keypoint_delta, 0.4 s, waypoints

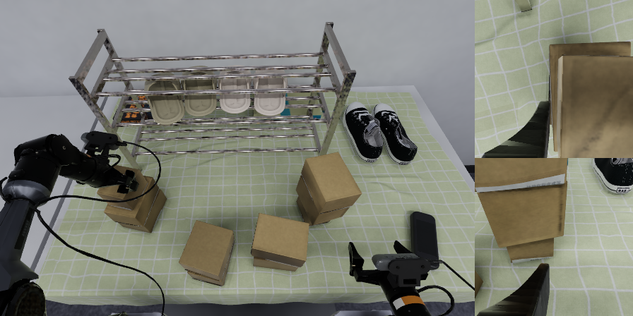R 307 625 176, -1 42 91, 100 -2 2, 100. L -324 557 325, 8 96 28, 97 -1 -25, 88. Camera 749, -3 82 58, 100 3 0

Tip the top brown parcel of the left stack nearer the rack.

L503513503491503494499500490
